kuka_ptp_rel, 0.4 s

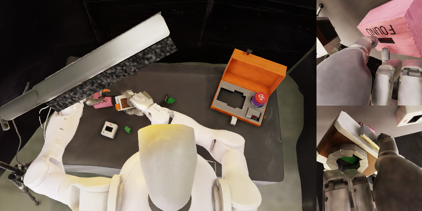R joints 53 -10 8 77 -123 -10 -22, 444 200 103, 19 58 -79, -86 -29 -42, 78, tips -49 -60 200, -48 -154 197, -18 -80 97, 2 -80 89, 20 -86 80. L joints 24 -58 59 77 -99 17 3, 496 345 65, 9 -50 -86, 96 27 -6, 18, tips -37 88 194, -35 114 194, -16 78 99, 5 79 94, 23 83 83. Camera 9 25 1272, 34 2 -94, 3 -100 -1

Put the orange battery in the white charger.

R: PTP_REL {A1 -0.62, A2 -1.42, A3 10.14, A4 -6.99, A5 25.93, A6 11.08, A7 23.33}
R: GRIP(66.3)
L: PTP_REL {A1 -0.38, A2 -1.28, A3 0.93, A4 1.96, A5 1.29, A6 0.89, A7 -1.06}
L: GRIP(22.0)
